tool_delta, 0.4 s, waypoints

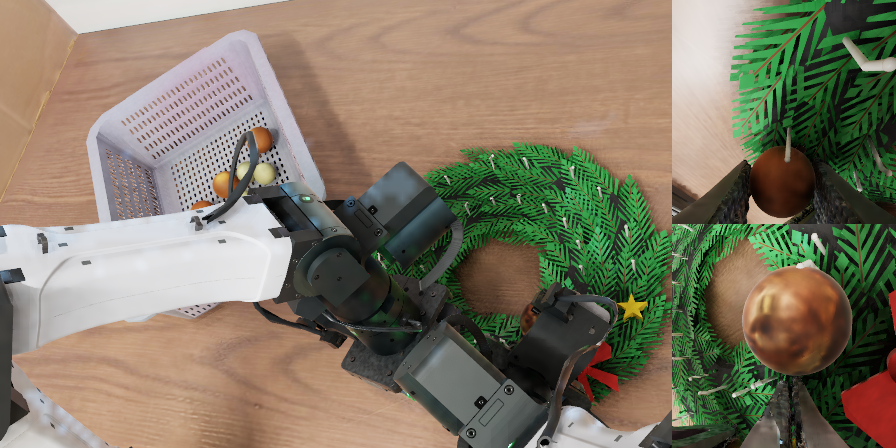R -100 669 244, -10 76 64, 71 51 -49, 0. L -171 657 238, 18 96 -20, 52 8 85, 35. Camera 699, -33 79 52, 92 39 0

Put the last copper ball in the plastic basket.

R495514502495498498500 L485501454498499501495
